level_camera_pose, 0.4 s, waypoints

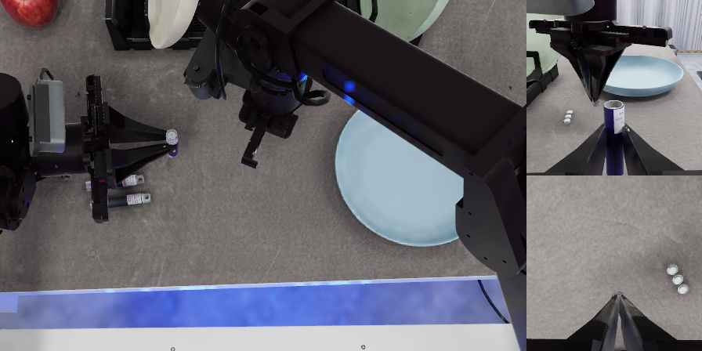R 30 786 315, -1 100 1, 38 0 92, 2. L -95 758 276, 99 8 12, 12 0 -99, 12. Camera 845, 2 95 30, 100 -2 0
R507696329499600501538500592002 L476690319599508512512500401012

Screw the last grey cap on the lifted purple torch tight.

R517675323500600501508499600000 L503689320599504510510499400000
